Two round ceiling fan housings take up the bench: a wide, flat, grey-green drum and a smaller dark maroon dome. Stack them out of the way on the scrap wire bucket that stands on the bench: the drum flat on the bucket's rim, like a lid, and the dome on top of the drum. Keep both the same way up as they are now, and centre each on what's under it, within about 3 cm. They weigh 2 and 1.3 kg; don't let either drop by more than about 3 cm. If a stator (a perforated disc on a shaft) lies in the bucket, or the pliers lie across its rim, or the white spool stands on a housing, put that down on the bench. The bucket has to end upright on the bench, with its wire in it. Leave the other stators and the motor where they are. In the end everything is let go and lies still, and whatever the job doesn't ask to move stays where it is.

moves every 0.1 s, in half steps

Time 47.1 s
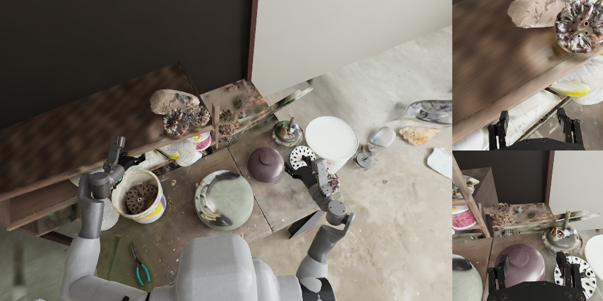C560 R560734372464526590593499537072e560764252 L394741383512559580599500485073e374729257

L502502480498504502500
L501506462496506502500
L500506444490508503473
L503506430486508503473e462432445
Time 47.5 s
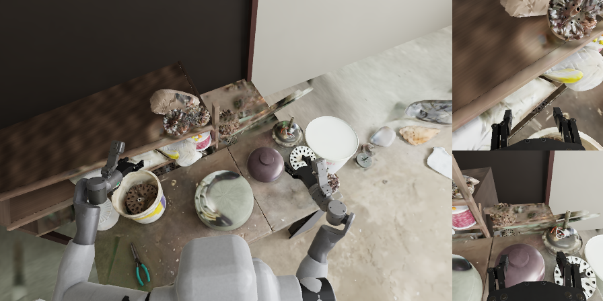C560 R560734372464526590593499537072e560764252 L395742375516563576598499480055e371724252

L502502442490506503483e464422447
L499508440485506509500
L507510430481506507500
L505500428483504507500
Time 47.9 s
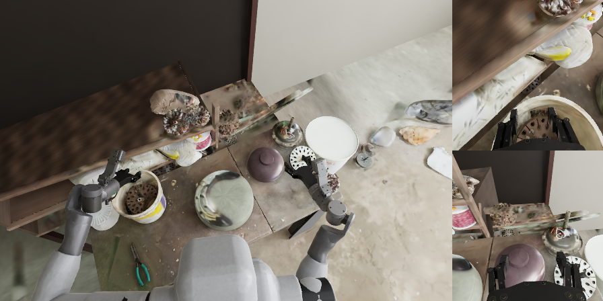C560 R560734372464526590593499537072e560764252 L396743361517571568597500476046e366709242

L507502428482504505500e484334451
L508504426482504505500e498292450
L490510425481500513500
L496508452487500507500
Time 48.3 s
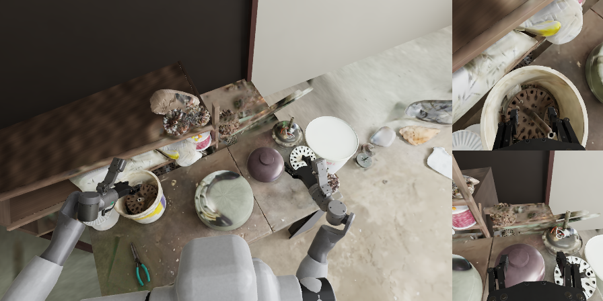C560 R560734372464526590593499537072e560764252 L397743348516579559597500474046e365681234

L503504466492500503500
L507506462492500501500
L505504464492500501500
L504504470494500502500
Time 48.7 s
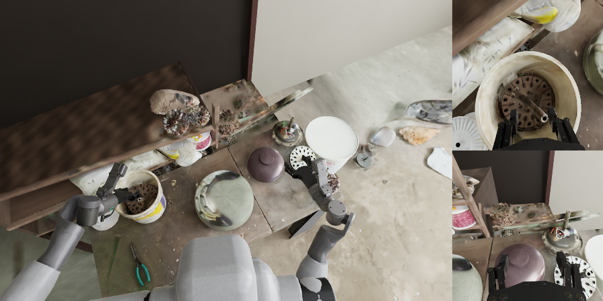C560 R560734372464526590593499537072e560764252 L398744341514583555597500474046e367674230

L504502474496500502500
L503502482e501506490
L503506488496500500500e496516496
L507510492
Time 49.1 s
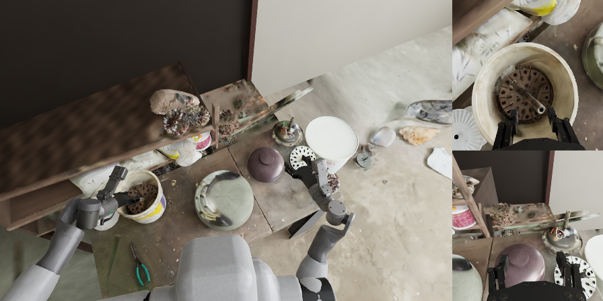C560 R560734372464526590593499537072e560764252 L398745338514584553597500474046e368674228

L505510490
L505514488496500500500
L503512490e498510500
L504506494
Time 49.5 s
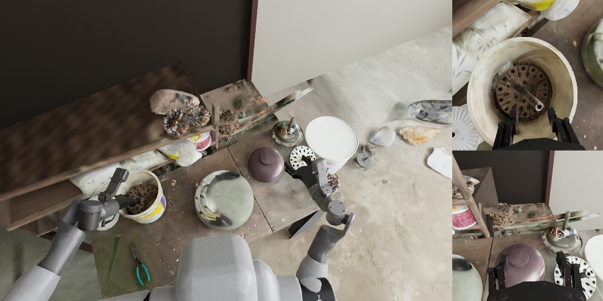C560 R560734372464526590593499537072e560764252 L399747336514585551597500475046e368674228

L502502498
hold
hold
L506512504
L511524511
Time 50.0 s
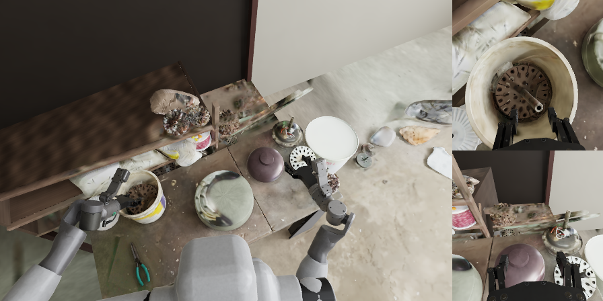C560 R560734372464526590593499537072e560764252 L399748337514585551597500475046e367676229

L513532511500502500500
L511534511
L508520507
L506518504
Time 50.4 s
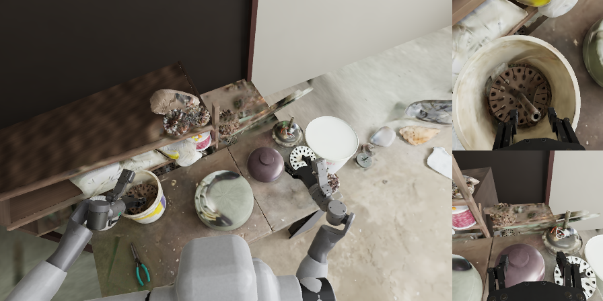C560 R560734372464526590593499537072e560764252 L401754338514585551596500474046e365681232

L502520506
L504522504
L502516502
L502514500
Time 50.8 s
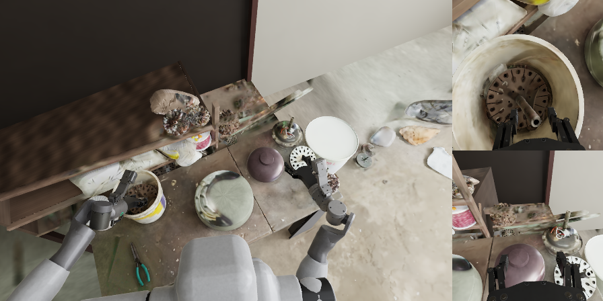C560 R560734372464526590593499537072e560764252 L402757339514585551596500474046e365684233

L500516500
L500516500
L500516502
L500514502
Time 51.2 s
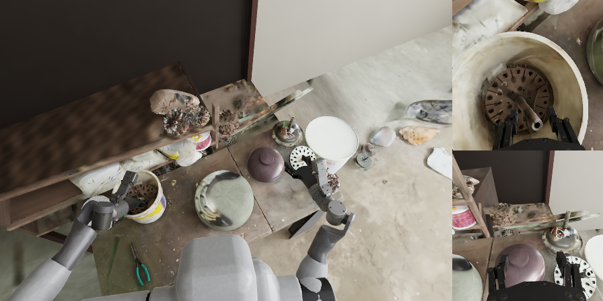C560 R560734372464526590593499537072e560764252 L402760339514585551596500474046e365685234

L502508500500500500460
L500504500500500502460
L500502500500500500468
L508502497498502498480
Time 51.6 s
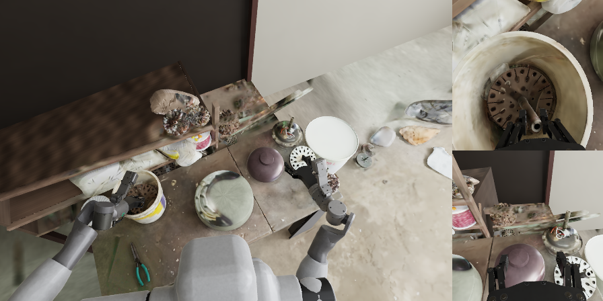C560 R560734372464526590593499537072e560764252 L401760340512585552597502474021e364686234

L508504497498500498480
L508504497498500498480
L506502496
L506502496
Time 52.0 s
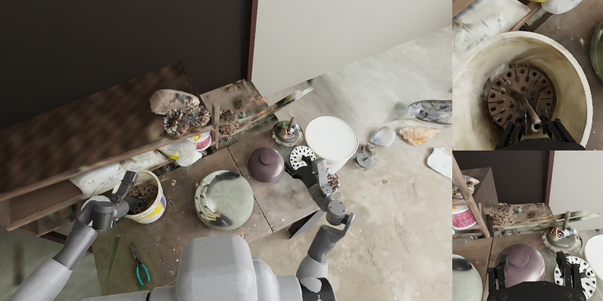C560 R560734372464526590593499537072e560764252 L401760340512585552597502474021e364686234

L506502496
L504502496
L502502496
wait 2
L492498505
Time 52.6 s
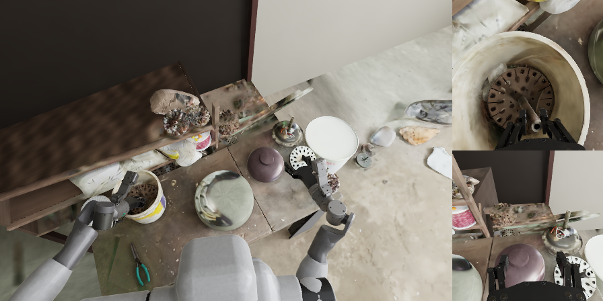C560 R560734372464526590593499537072e560764252 L402760340513585551597501474021e364686234

L483492513
L479484518
L474478522
L478468520504498502481
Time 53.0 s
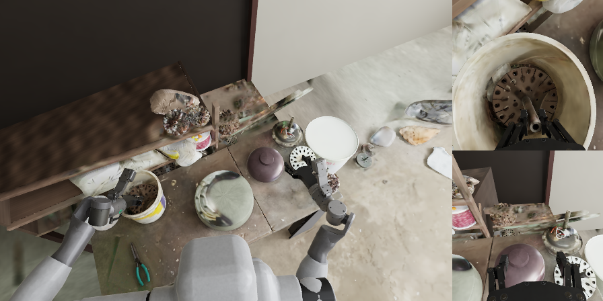C560 R560734372464526590593499537072e560764252 L399759341514586549596500473016e364689235

L482460521504500500483
L489444519506502500486
L482426523510500503488
L480404529516508503488
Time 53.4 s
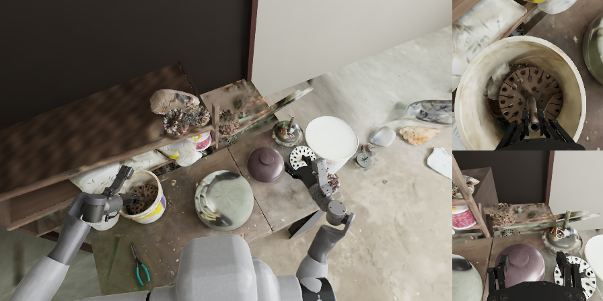C560 R560734372464526590593499537072e560764252 L400752340518587546595497469013e364688235

L480396527516516503488
L476396524516520503490e511436485
L478396524518524501490e517416483
L476400522516522503490
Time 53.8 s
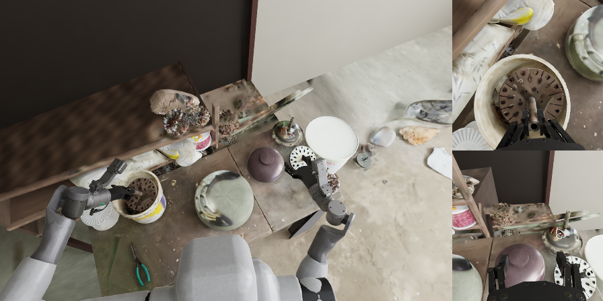C560 R560734372464526590593499537072e560764252 L399738341527584547589496454013e366679233

L477406518514520503490
L484410521514514503490
L482418521512506503490
L485444519510502505490
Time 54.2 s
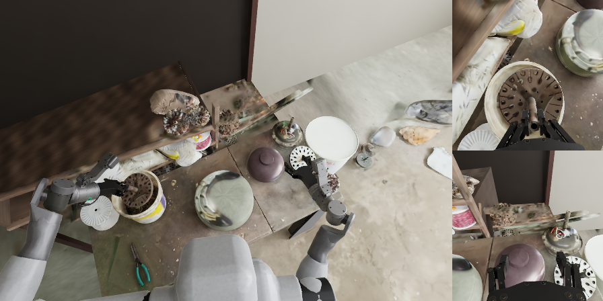C560 R560734372464526590593499537072e560764252 L398726341534583545583496445013e368671233

L487464519510498505490
L489474515510498505490
L493474516510500503490
L493474516510500503490
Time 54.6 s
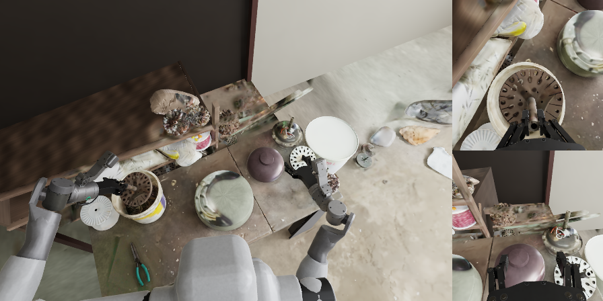C560 R560734372464526590593499537072e560764252 L397724341533583546583497445013e368671233

L491476515510500503490
L491478511508498503490
L495486508
L500494504
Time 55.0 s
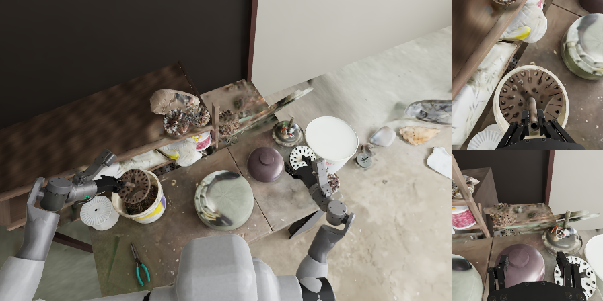C560 R560734372464526590593499537072e560764252 L396722343532581549584500445013e368671232

hold
hold
hold
L487492489
L476486478
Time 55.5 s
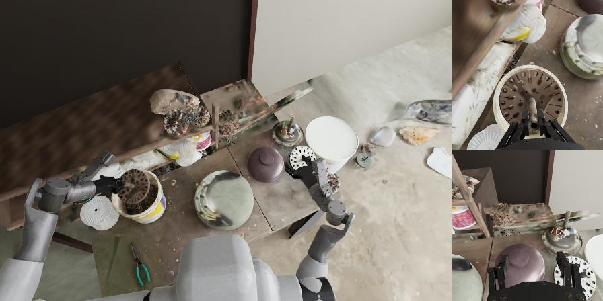C560 R560734372464526590593499537072e560764252 L395720341532581549584500445013e369671231

L454484470
L438482467
L452488476e502510478
L452494478e497518482
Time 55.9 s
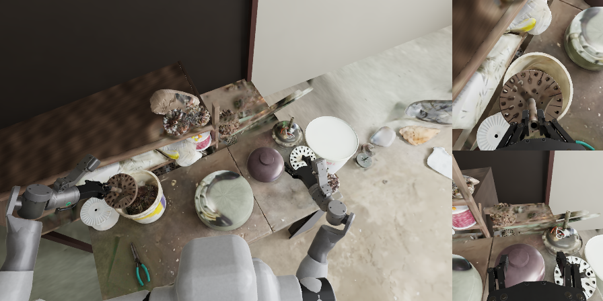C560 R560734372464526590593499537072e560764252 L386717336531581549584501445013e370670225

L448496472500498498490
L438496471
L432506469498494502490e506506476
L436514465e502512476
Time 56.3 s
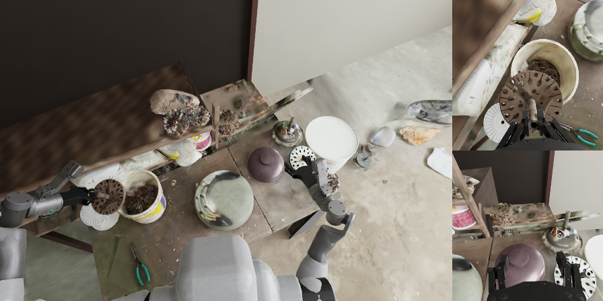C560 R560734372464526590593499537072e560764252 L375717331531581549584501446013e371670221

L442516468
L445522464
L443530460
L449532460
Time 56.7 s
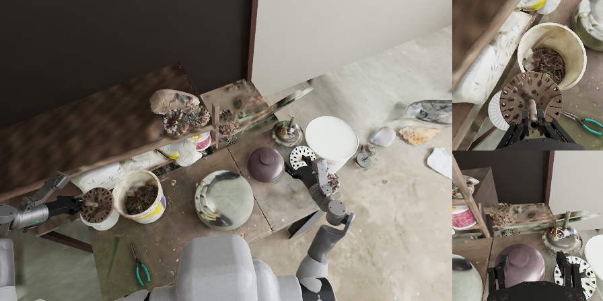C560 R560734372464526590593499537072e560764252 L363722323531581550584501446013e372670217

L459538457498502498490e504512480
L466546451500508498490e504516480
L473544458500506498490
L491546457498512500490
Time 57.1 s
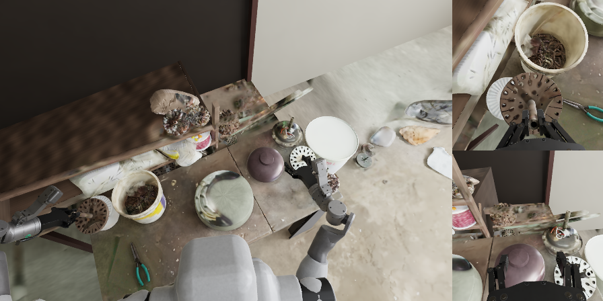C560 R560734372464526590593499537072e560764252 L357730315534581548580501441013e373672213

L506554452498518500490
L511548457496516498490
L519548459496518498490
L529552460498522500490
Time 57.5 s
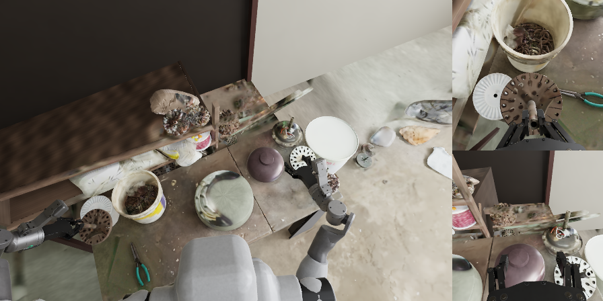C560 R560734372464526590593499537072e560764252 L360739307541581543571501429013e374672211

L533554458496522498490
L529556460498520498490
L527560462498518500490
L527558464496516498490
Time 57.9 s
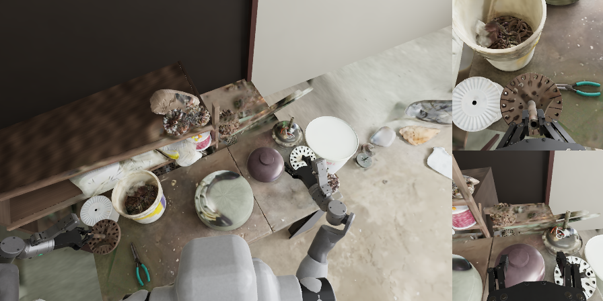C560 R560734372464526590593499537072e560764252 L365750300547581536559501419013e374673211

L515560467496512498490
L502568468498510498490
L498558472496506498490
L494552475
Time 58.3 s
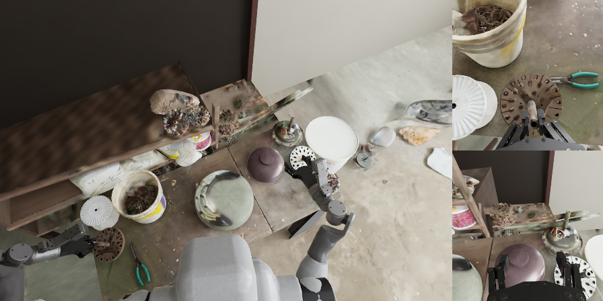C560 R560734372464526590593499537072e560764252 L366760296549581532554501416013e373674212

L491548483e493496517
L493544483e495494518
L497536484
L497532488
